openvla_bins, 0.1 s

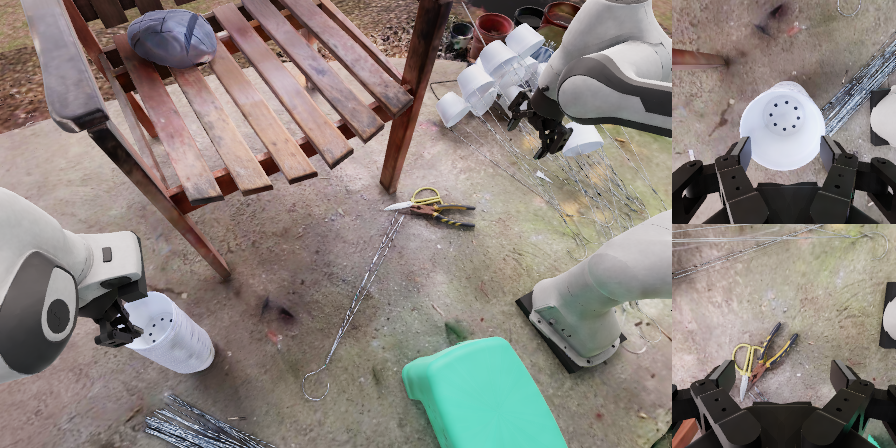R 429 -187 842, 0 48 88, 43 79 -43, 85. L -334 143 607, 0 47 88, 34 83 -44, 62. Camera 969, 0 -48 -88

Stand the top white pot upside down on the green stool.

128 128 128 128 128 128 255 127 131 134 128 128 128 186
